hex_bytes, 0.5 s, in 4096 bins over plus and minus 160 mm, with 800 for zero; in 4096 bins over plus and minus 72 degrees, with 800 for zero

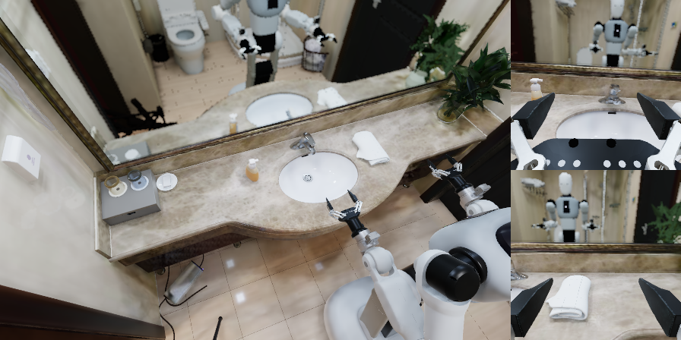R 865 971 737, -31 -2 95, 95 -1 31, 103. L 355 963 531, -34 -5 94, 94 -6 34, 103. Camera 1217, 1 83 56, 100 -1 0

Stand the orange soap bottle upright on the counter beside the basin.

8008008008008008000007116A399E8507A6813000
